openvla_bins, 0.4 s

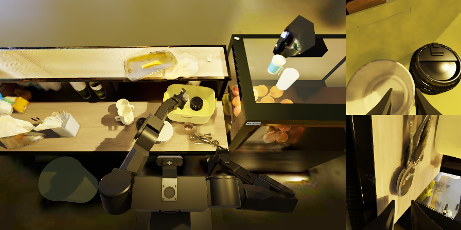R 296 215 1309, -4 -44 90, -6 -89 -44, 19. L 85 -107 1429, 56 -23 79, 74 56 -36, 26. Camera 1280, -2 -50 -87

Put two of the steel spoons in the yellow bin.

128 126 135 128 128 128 52 128 128 128 128 128 128 70
